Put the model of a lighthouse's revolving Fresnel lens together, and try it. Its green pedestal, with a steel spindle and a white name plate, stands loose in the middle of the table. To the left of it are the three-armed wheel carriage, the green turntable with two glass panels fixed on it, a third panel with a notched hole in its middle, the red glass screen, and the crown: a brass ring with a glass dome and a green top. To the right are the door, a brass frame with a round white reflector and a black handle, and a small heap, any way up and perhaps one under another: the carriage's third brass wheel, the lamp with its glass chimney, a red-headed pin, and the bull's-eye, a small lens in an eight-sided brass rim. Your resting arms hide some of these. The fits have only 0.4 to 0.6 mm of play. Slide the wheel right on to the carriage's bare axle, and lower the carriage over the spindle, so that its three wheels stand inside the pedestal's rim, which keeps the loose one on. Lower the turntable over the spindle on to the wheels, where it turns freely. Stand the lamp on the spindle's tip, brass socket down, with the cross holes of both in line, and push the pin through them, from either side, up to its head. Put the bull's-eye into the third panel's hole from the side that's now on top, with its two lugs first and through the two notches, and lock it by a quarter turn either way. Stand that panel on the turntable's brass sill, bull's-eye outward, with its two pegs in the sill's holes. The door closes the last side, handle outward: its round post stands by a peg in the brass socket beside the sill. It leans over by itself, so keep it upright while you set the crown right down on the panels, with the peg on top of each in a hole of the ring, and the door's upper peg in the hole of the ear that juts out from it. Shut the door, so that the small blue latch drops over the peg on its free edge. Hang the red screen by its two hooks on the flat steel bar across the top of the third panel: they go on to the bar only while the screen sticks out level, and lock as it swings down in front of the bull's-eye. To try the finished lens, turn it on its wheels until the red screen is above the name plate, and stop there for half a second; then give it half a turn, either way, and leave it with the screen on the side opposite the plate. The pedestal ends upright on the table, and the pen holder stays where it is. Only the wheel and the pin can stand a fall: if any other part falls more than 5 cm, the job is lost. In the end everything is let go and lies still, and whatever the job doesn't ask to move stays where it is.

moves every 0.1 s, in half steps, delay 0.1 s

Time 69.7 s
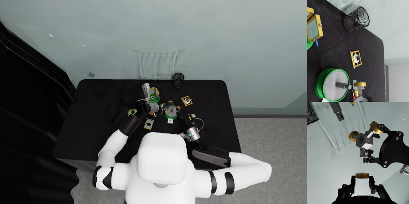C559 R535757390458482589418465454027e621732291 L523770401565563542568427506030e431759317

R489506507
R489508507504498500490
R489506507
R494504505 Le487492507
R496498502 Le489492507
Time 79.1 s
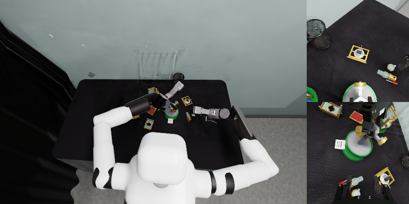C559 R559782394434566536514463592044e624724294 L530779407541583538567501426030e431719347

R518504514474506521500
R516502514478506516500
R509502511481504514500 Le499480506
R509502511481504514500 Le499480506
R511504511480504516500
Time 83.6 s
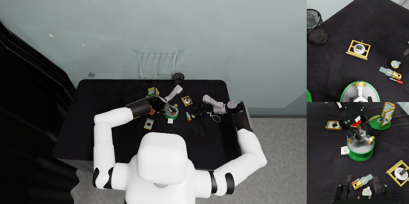C559 R564784397421557520524500597044e617728305 L529789407541583538567500426030e432719347

L500516498
L500516500
L500518500
L500516498
L500516498
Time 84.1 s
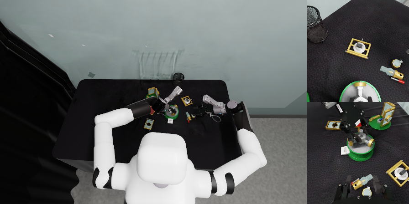C559 R564784397421557520524500597044e617728305 L529792407541583538567500426030e432720347

L500516500
L500516500
L500510498
L500506498
hold
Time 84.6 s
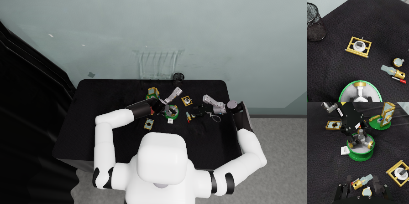C559 R564784397421557520524500597044e617728305 L529795407541583537567500426030e433721346

hold
hold
L500504500
L500504500
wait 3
R500500500500500500481 L500502498500500500515
R500500500500500500481 L500502498500500500515
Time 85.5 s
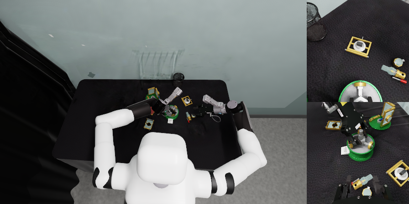C559 R564784397421557520524500597041e617728305 L529795407541583538567500426030e433721346

R500500500500500500487 L500502498500500500512
hold
hold
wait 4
L487478491
L476458480
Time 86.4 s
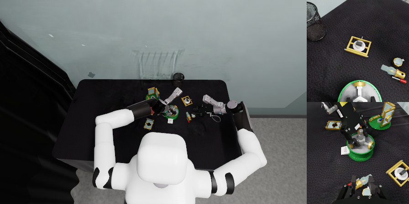C559 R564784397421557520524500597025e617728305 L529795406541583537567500426043e432721346

R473500515500512500500 L465444475
R449498531500524498500 L461444472
R444498522498518498500 L467454477502500498500
R448498520498516500500 L460460480
R445498528500520500500 L448460479502500496500
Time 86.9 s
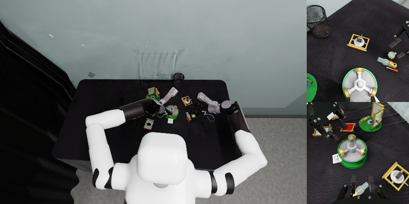C559 R557784403425559531538501592025e617729304 L520784400541583538567500426043e420717343

R436496527500520500500e492510505 L442458482
R436496525498520500500 L438464488504500498500
R436498525498520498500 L435470495
R436496527498520500500 L431476497504500498500e439492458
R436494525498520500500 L430484507504500496500e443494458
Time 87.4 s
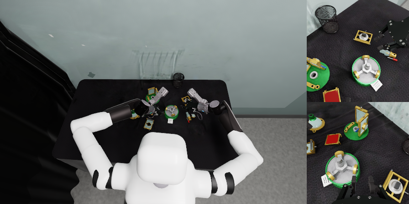C559 R544784411435561545558501582025e614733306 L505776396543581539567500426043e405713336

R436494527500522500500 L427496514
R434494527500520502500 L427500518502498498500
R434496525498520502500 L432506525504498498500
R434494527498520500500 L435514533
R432494527498520502500 L435520537502498498500
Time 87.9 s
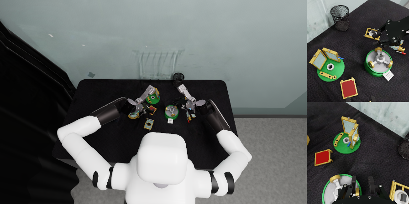C559 R531783419448563557574500567025e604740311 L489776400546579541567500425043e394711327

R435494529498520502500 L442524540
R437496529498522500500 L444532544502498498500
R437496529498522500500 L448534544
R436496525498520502500 L450538545
R444498524498518502500 L462536544
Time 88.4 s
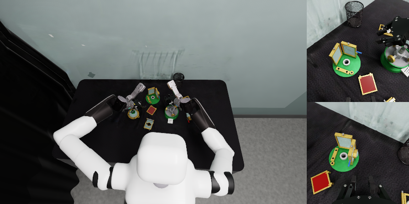C559 R518783427462564566586499551025e588748317 L475782411547577543567501426043e392711324

R452498519498516502500 L474532537500498498500
R459498516498512502500 L479526530e511518507
R473498509498506502500 L486518518
R479500512500506500500 L499506506
R482502516500508500500
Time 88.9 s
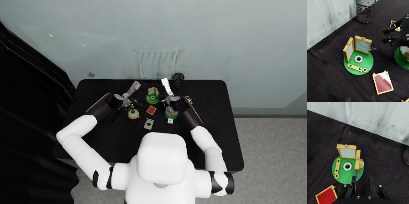C559 R510783432470565569591500540025e574751320 L469789418547577543568500427043e394713326

R477502512e486488516 L502498502
R483500512500504502500e496486517
R491500513
R489502511500504500500
R483502508500504500500
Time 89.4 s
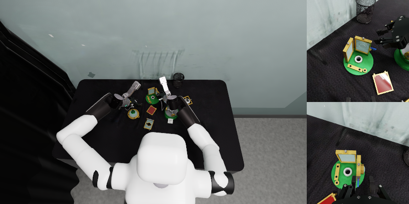C559 R507784435473565571593500536025e571749323 L469789418547577543568500426043e394713326

R483500508
R490498505
R494498503
R494498501
R494498499
